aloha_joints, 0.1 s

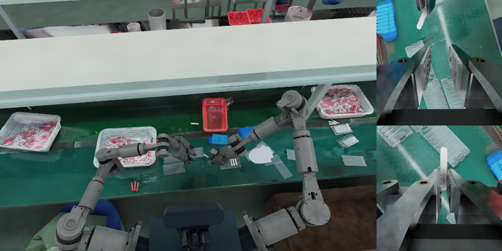R joints 12 67 -24 -110 51 41 76, 422 -141 124, 39 31 -87, 77 -63 12, 7. L joints 12 91 -35 -90 -64 82 14, 414 -40 168, 13 -41 -90, -94 25 -25, 21. Camera -144 17 1295, 56 -4 -83, -8 -100 -1
[0.206, 1.582, -0.611, -1.564, -1.120, 1.425, 0.238, 0.26, 0.207, 1.172, -0.425, -1.912, 0.882, 0.714, 1.320, 0.08]

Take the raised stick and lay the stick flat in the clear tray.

[0.206, 1.582, -0.611, -1.564, -1.120, 1.426, 0.238, 0.27, 0.055, 1.141, -0.342, -1.866, 0.920, 0.842, 1.511, 0.03]
